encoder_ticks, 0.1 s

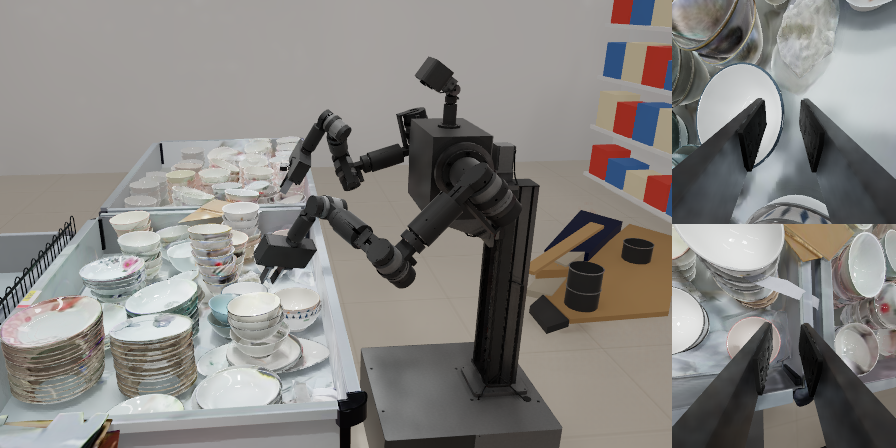R joints 166 -97 39 83 26 -128 -128, 494 -271 247, 46 -26 -85, -6 -96 26, 21. L joints -137 -80 158 -87 -31 69 2, 556 135 92, 44 -32 -84, -87 -40 -30, 27. Camera 530 1775 856, -10 -93 -34, -99 11 0
3933,950,2488,2995,2347,589,587,21,485,1142,3842,1055,1698,2832,2073,27

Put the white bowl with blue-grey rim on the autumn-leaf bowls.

3928,950,2487,2997,2347,591,585,22,495,1142,3842,1073,1705,2812,2082,27
